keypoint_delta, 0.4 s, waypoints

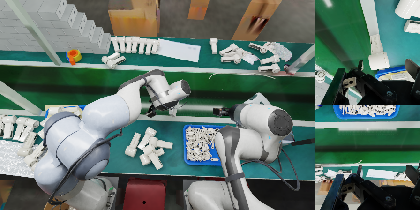R 330 708 333, 0 86 50, -100 -1 1, 88. L -41 916 443, -51 85 11, -24 -2 -97, 85. Camera 1114, 2 89 45, 100 -2 0

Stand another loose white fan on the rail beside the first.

R500500500 L450495431551530507594530481
